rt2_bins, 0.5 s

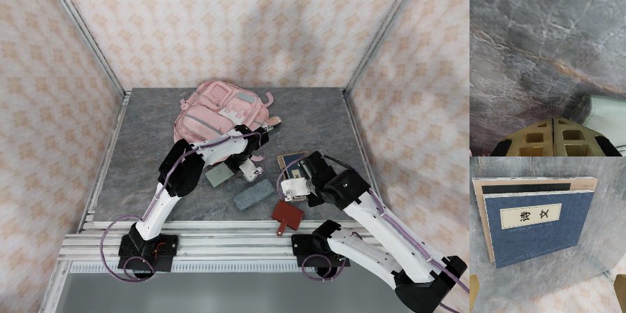R 190 -251 151, 52 -9 -85, 83 27 48, 97. L 310 3 13, 12 20 -97, -76 65 4, 0. Camera -114 0 849, 49 0 -87, -1 -100 0

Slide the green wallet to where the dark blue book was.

0 127 128 129 127 129 128 1 128 130 128 128 128 128 255
